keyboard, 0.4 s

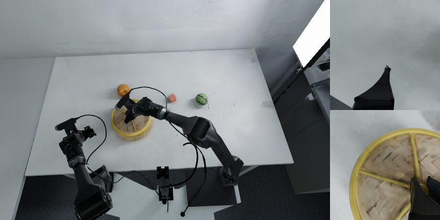R -201 935 471, -46 85 27, 51 0 86, 15. L -419 902 338, -26 85 46, 87 0 49, 75. Camera 1053, -1 89 46, 100 1 0

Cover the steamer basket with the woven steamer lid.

R> d1 x15
